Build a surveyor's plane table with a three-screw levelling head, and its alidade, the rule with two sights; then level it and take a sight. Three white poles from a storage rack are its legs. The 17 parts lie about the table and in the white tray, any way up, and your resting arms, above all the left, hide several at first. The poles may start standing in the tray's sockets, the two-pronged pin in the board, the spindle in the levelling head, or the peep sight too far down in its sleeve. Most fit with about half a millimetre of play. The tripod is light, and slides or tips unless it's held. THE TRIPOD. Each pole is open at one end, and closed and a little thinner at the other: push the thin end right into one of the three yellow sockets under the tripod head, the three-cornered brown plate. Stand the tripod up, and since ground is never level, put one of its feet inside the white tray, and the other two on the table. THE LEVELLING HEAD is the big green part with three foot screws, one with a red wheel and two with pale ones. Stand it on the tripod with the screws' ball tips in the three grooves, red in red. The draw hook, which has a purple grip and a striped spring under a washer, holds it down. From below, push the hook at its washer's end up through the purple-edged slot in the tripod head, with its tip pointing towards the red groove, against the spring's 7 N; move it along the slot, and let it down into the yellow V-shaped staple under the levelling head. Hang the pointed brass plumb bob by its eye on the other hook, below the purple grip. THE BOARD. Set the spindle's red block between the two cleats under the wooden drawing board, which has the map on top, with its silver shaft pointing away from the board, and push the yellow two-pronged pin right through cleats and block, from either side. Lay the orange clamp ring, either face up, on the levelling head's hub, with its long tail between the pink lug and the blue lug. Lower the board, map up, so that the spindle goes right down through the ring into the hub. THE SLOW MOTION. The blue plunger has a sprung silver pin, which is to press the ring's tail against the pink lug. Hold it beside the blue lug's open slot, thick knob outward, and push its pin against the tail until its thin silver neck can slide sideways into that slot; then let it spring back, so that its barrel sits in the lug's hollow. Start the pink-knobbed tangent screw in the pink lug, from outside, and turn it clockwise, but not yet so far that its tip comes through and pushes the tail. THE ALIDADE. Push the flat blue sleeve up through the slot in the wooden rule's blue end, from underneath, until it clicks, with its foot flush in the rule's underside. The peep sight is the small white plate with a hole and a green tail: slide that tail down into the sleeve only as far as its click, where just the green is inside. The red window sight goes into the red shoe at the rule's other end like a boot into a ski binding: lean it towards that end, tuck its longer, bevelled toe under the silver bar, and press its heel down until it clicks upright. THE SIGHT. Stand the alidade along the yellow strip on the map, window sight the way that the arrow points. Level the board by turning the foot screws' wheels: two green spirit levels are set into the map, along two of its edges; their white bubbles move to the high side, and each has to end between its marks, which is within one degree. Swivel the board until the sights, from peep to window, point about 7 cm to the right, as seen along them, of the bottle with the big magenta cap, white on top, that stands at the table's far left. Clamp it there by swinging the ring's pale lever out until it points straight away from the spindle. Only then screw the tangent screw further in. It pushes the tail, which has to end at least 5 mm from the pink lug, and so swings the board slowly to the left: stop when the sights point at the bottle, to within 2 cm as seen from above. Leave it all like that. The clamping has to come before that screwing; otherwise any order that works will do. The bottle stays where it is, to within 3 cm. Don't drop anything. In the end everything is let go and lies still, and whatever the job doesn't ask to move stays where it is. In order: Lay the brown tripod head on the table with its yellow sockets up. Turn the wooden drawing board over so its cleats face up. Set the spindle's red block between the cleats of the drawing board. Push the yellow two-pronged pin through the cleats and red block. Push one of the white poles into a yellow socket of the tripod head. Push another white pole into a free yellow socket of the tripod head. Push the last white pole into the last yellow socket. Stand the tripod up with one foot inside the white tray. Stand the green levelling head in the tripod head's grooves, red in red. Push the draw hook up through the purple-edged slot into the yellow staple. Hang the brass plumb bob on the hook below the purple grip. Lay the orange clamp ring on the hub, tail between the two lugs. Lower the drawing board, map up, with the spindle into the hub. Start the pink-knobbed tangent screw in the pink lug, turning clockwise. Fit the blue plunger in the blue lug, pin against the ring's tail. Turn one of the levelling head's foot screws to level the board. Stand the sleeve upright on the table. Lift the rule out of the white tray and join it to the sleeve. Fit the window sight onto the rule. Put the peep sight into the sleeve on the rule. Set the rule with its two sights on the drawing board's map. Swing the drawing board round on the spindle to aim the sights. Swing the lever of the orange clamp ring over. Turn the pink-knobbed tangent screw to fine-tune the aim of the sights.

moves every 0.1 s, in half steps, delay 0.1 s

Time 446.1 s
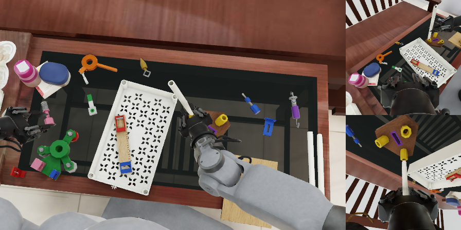C573 R507760340477561576413522456015e593672242 L421737320544582536563500422034e353607244

R499494502
R499494502
R499496502
R498496500
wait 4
R504506499
R507512496
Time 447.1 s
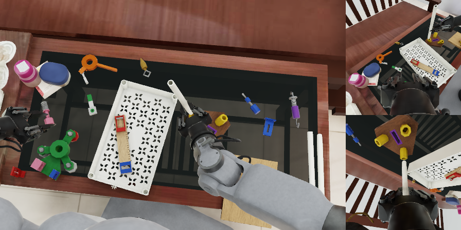C573 R506760340476560576413522456016e593672242 L421737320544582536563500422034e353607244

R507514494
R504514491
R502508491
R504508491
R502506491
